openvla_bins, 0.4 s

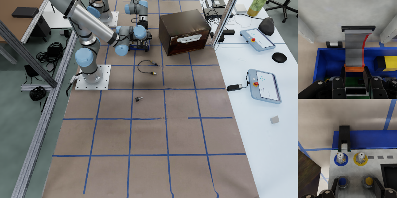R -42 -496 1271, 4 -25 97, -100 -6 3, 56. L -52 -498 1378, -4 94 35, -100 -6 4, 31. Camera 1006, 0 -49 -87

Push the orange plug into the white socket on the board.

128 124 131 111 127 129 47 129 120 129 128 128 128 0
